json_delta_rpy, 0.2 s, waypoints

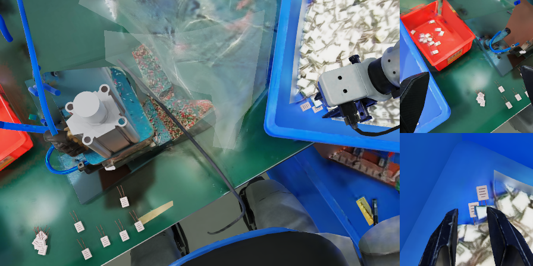R 201 -231 20, 0 55 -83, 100 -4 -2, 25. L 161 285 205, 75 -30 -59, -34 -94 4, 82. Camera 103 12 747, 17 -6 -98, -34 -94 0

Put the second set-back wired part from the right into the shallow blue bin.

{"right": {"position": {"x": 1.6, "y": -1.7, "z": 2.9}, "rotation": {"roll": -0.4, "pitch": -0.5, "yaw": -0.9}, "grip": 0.31}, "left": {"position": {"x": 0.0, "y": 0.1, "z": 0.1}}}
